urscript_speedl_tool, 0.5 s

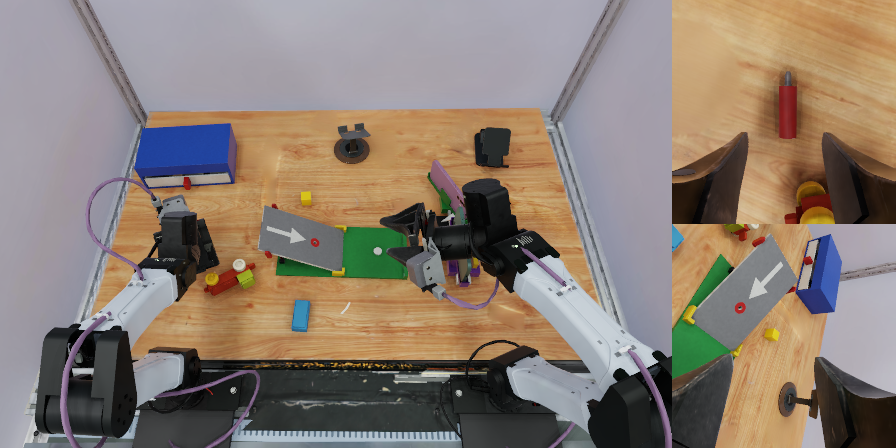R 79 728 417, -94 33 8, -24 -83 50, 59. L -329 901 474, -25 71 66, 94 0 34, 51. Camera 958, -2 85 52, 100 2 0

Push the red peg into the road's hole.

speedl(in_tool([-0.001, 0.000, 0.000, 0.00, 0.00, 0.00]), a=5) # right
rq_move(88) # right
speedl(in_tool([-0.014, 0.010, 0.046, -0.03, 0.03, -0.02]), a=5) # left
rq_move(114) # left
